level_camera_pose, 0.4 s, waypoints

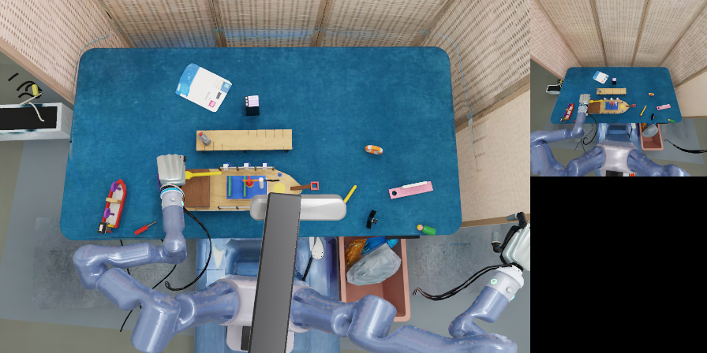R 613 1063 47, -21 81 54, 59 -34 73, 38, tips -34 80 132, -33 140 133, -28 83 92, -42 84 79, -72 98 93. L -271 1276 223, 9 100 -4, -5 4 100, 22, tips 17 82 123, 14 128 125, 15 85 84, 29 85 71, 58 99 87. Camera 1422, 0 99 17, 100 0 0
R653766262479581554559466573038t500500500i500500500m500500500r500500500l500500500 L432819306509600496495504600022t500500500i500500500m500500500r500500500l500500500

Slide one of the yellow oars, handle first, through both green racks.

R653766262479581554559466573043i500499500 L435824303509600500501500600007
